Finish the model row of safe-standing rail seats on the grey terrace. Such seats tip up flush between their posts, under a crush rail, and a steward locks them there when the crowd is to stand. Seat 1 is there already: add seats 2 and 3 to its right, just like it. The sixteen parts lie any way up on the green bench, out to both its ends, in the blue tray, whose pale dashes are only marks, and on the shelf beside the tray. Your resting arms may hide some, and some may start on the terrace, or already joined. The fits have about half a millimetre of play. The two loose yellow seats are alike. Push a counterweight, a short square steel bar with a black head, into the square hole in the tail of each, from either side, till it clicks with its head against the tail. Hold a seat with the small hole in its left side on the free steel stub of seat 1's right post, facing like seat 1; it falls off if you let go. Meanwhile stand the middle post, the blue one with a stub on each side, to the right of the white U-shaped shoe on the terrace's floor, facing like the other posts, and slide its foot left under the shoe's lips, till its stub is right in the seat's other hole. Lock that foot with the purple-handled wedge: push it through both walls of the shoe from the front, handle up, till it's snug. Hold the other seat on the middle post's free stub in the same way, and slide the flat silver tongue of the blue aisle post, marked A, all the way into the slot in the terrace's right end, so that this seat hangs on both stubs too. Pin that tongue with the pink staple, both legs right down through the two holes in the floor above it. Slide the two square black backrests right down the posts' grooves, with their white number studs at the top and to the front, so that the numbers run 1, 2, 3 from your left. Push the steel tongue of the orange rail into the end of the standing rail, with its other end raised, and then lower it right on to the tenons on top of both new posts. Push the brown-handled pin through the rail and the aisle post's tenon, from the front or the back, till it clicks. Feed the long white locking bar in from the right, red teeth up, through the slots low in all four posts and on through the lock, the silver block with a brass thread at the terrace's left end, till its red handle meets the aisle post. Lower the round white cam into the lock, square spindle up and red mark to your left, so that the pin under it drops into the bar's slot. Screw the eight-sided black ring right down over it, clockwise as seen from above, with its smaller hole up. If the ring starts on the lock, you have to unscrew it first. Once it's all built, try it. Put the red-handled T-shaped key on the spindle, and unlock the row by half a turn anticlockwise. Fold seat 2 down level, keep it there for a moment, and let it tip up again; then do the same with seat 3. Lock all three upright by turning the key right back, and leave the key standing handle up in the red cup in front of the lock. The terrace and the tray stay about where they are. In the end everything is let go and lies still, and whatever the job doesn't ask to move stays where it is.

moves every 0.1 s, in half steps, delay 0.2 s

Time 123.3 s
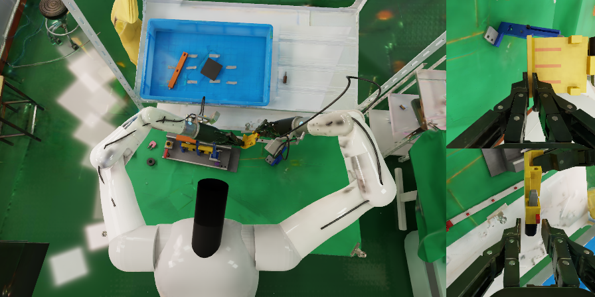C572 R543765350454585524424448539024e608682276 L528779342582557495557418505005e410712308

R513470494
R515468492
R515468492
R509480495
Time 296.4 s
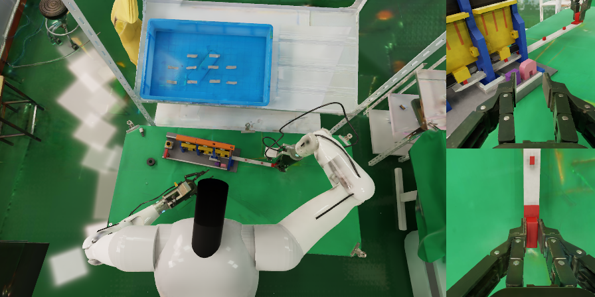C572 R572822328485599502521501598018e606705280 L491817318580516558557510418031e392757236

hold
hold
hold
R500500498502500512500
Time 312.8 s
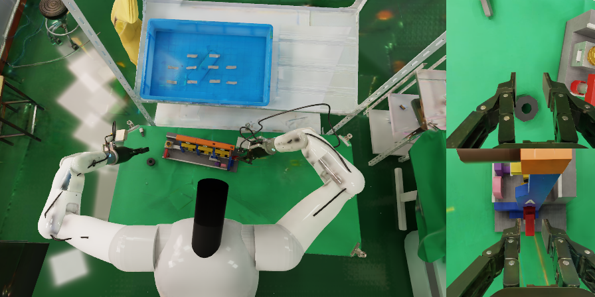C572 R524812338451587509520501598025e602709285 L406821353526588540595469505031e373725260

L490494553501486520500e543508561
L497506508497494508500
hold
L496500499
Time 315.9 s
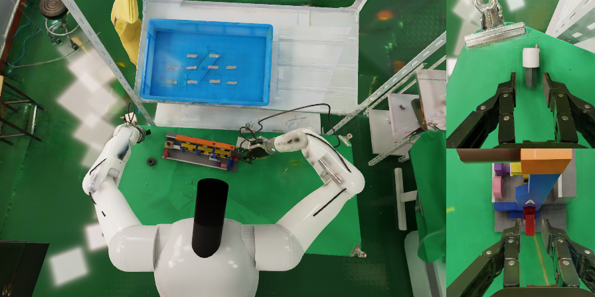C572 R524812338451587509520501598025e602709285 L398834374486593535594501533031e397733291

L500504500
hold
hold
hold
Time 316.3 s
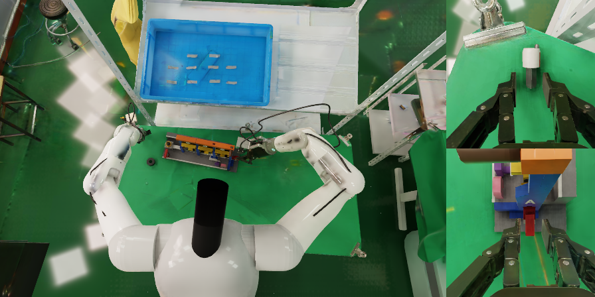C572 R524812338451587509520501598025e602709285 L398835374486593535594501533031e397734291

L500502498500500500469
L500502500500500500469
L500500500500500500481
L500500500500500500489
L500500500500500500489
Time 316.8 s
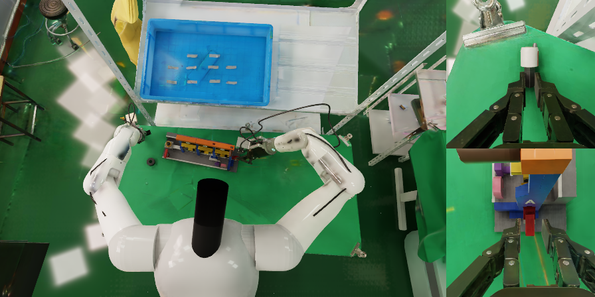C572 R524812338451587509520501598025e602709285 L398835374486593535594502533011e397734290

L500500500500500500489
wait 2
L500494500
L500488500
L500464500
L498444500
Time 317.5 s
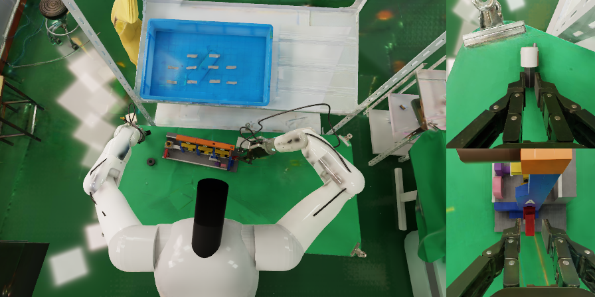C572 R524812338451587509520501598025e602709285 L398835374486593535595502532011e396733291

L495436503
L498438502
L498462502
L498486502
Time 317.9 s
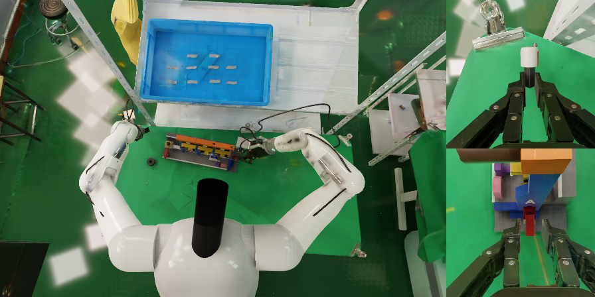C572 R524812338451587509520501598025e602709285 L398823374486593535595502532011e395729292

L496498497
L496498497
hold
hold
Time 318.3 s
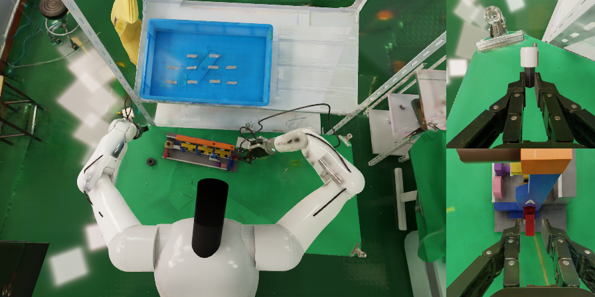C572 R524812338451587509520501598025e602709285 L398822374486593535595502532011e394728292

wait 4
R489502476495498507500 L523488483
R481506451492498513500 L544476466
R481512440490500515500 L539484471499492482490
R478512442490498515500 L523494483499480464490e458482469
R474514447491498517500 L512496490502472458490e450482458
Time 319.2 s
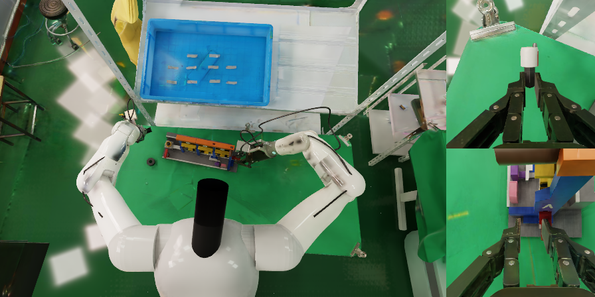C572 R521813331446584505518506598025e603711283 L404819370489593535594498534011e393727291

R475516450493500517500 L519494493503472456490
R472520455495502518500 L522496491503472456490
R467522461499502518500 L522496489501470456490
R462526468501502518500 L522494489501470456490
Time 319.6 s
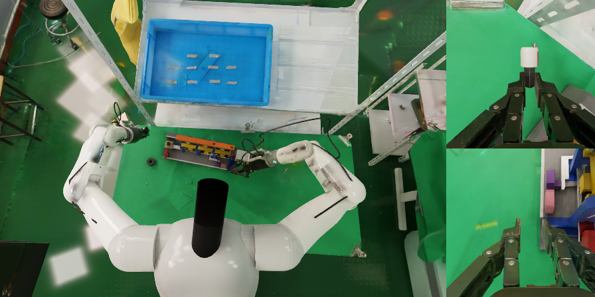C572 R515815320436577499515513598025e605717277 L409818368511593536582471550012e385726283

R459526476505502519500 L522492491501470456490
R455520489507502519500 L522490489501470456490
R452516497508504517500 L522488489499470455490
R450510507509506518500 L522488491499468455490
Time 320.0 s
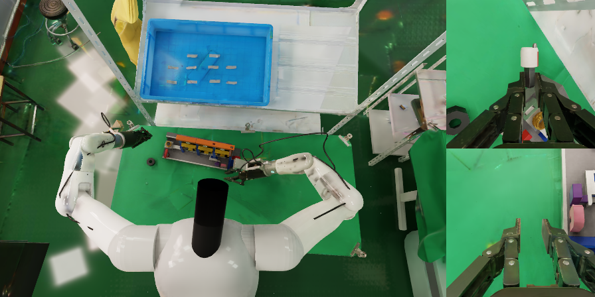C572 R505821313425566502513512599025e605726270 L415815365534584542552446566012e379728272

R450508507511504518500 L521486493499466455490
R449502515511506518500 L521486493497466455490
R449496517510508516500 L519486495495466455490
R449494519510508516500 L521486497495466455490
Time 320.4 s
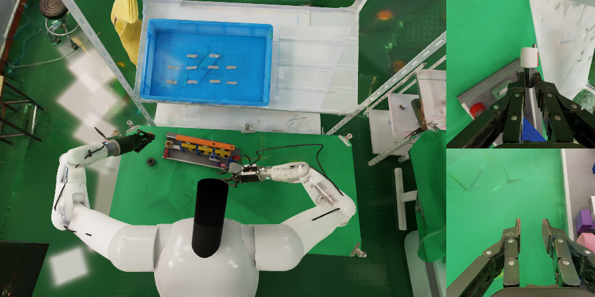C572 R496822315418557508514506599025e603734265 L420813364548573549520436574012e376732263

R449494519512508516500 L521488497495466453490
R447496518512510516500 L521488497495468453490
R447496516512510516500 L523488497495468453490
R445498514510510516500 L520486499495466453490
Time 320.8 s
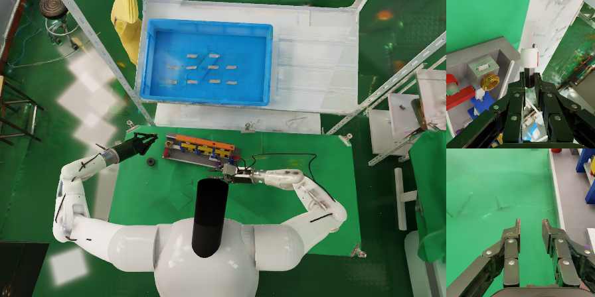C572 R484820319412545518519497598025e597745260 L424809363557555561476440577012e377738252

R446498512510510514500 L518488499493466452490
R444500510512512514500 L518486499493468452490
R442502507512512514500 L519486497493468452490
R441502505510512512500 L517488494493466450490
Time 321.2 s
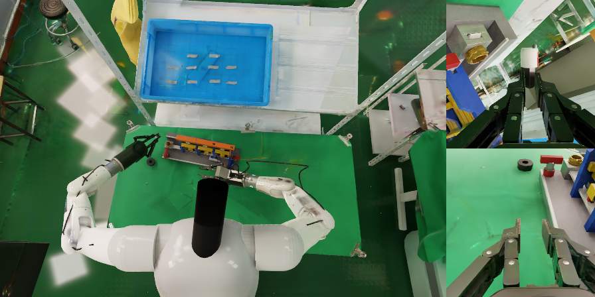C572 R473820321410533528527490596025e589755253 L428805363557538573441458569012e382746241

R438496509511514510500 L515490492493466450490
R438496511511516510500 L514494490491466450490e547536440
R438496509511516510500 L514494490491468450490e553534441
R440494511511518508500 L517512484494482471490
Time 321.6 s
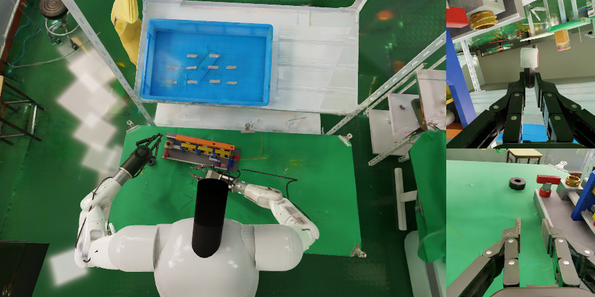C572 R460819323411523539536484592025e576764244 L431801362549523584416486553012e390754230

R440490511509518505500 L521524483499494492490
R446490508507516505500 L518524487
R454490507507514505500 L519522485
R467496503504510503500 L512518488
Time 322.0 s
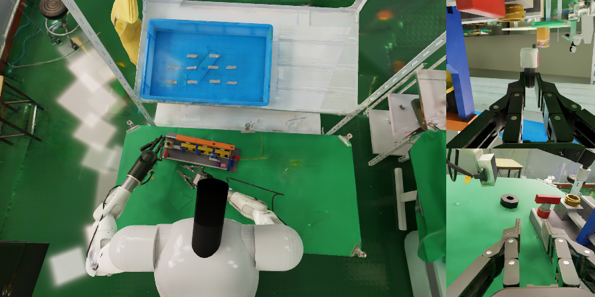C572 R450818325415517550546478586025e563769235 L434803360545518588411498546012e397759224

R477496503502506502500 L509514491
R491500503e494502501 L507508495
L505506497
L502504498
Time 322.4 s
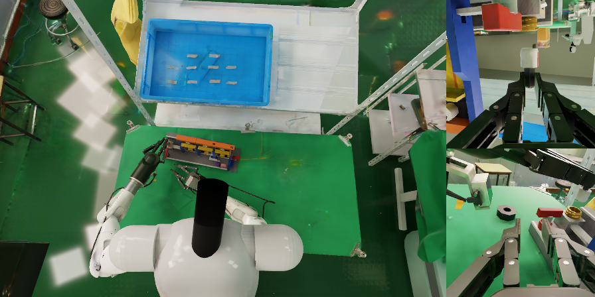C572 R443816325418513556552477582025e553771231 L436806358545518588411498546012e399760223

L500504498
L500504498
L502504498
L502504498
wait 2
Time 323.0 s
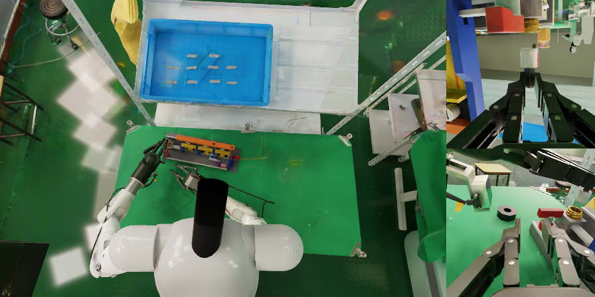C572 R443816326418513556552477582025e553771231 L437806358545518588411498546012e399760223

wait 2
L500506498
L501510496498500500490
L501508496
L501508496
L500510498
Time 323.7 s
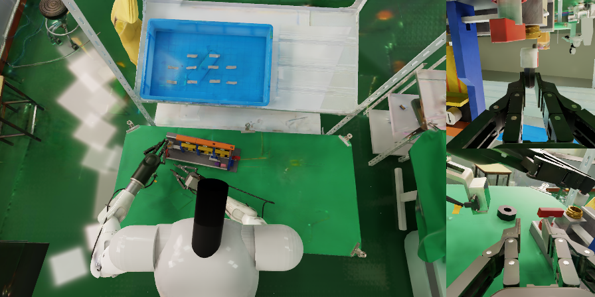C572 R443816326418513556552477582025e553771231 L436808357544519587411498546012e400760223

L502506502
L501504504
L502506502
L502508502
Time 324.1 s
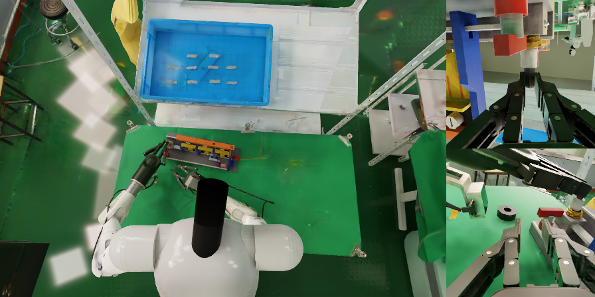C572 R443816326418513556552477582025e553771231 L436810357544519587411498546012e401761224

L500510502
L500514502
L500516500
L500516500
